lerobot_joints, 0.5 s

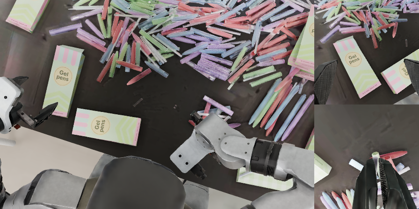R joints -90 -57 94 -41 -2 30 66, 185 -85 63, -1 -1 -100, 48 88 -1, 4. L joints 23 39 71 -47 -19 72 -80, 163 275 160, 73 -33 -59, -36 -93 6, 82. Camera 92 -3 951, 15 5 -99, 32 -95 0
{"right_j1.pos": -89.6, "right_j2.pos": -56.8, "right_j3.pos": 94.1, "right_j4.pos": -40.5, "right_j5.pos": -2.2, "right_j6.pos": 30.4, "right_j7.pos": 66.3, "right_grip.pos": 5, "left_j1.pos": 22.8, "left_j2.pos": 38.7, "left_j3.pos": 71.4, "left_j4.pos": -47.3, "left_j5.pos": -19.5, "left_j6.pos": 71.8, "left_j7.pos": -79.6, "left_grip.pos": 100}

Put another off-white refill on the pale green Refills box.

{"right_j1.pos": -86.0, "right_j2.pos": -82.5, "right_j3.pos": 96.3, "right_j4.pos": -47.3, "right_j5.pos": -3.1, "right_j6.pos": 19.9, "right_j7.pos": 62.7, "right_grip.pos": 0, "left_j1.pos": 22.8, "left_j2.pos": 38.7, "left_j3.pos": 71.4, "left_j4.pos": -47.3, "left_j5.pos": -19.5, "left_j6.pos": 71.8, "left_j7.pos": -79.6, "left_grip.pos": 100}
